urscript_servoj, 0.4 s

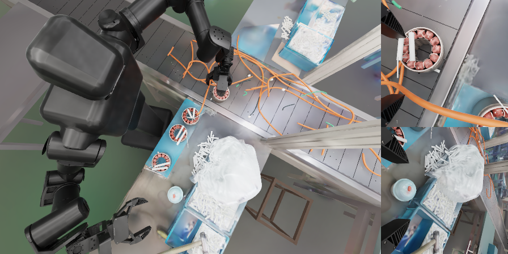R joints 35 -25 -78 -151 -28 70 70, 267 -440 231, 77 31 -56, 38 -92 0, 94. L joints 80 123 77 -117 17 62 -68, 447 260 97, 1 -2 -100, -100 -8 -1, 94. Camera 371 -159 825, -4 18 -98, 98 21 0
servoj([0.6111, -0.4358, -1.3640, -2.6412, -0.4824, 1.2151, 1.2283]) # right
rq_move(0) # right
servoj([1.4002, 2.1454, 1.3404, -2.0350, 0.2925, 1.0866, -1.1944]) # left
rq_move(0) # left

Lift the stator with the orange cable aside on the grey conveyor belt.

servoj([1.4140, 2.1920, 1.3324, -2.0139, 0.2836, 1.0870, -1.1966]) # left
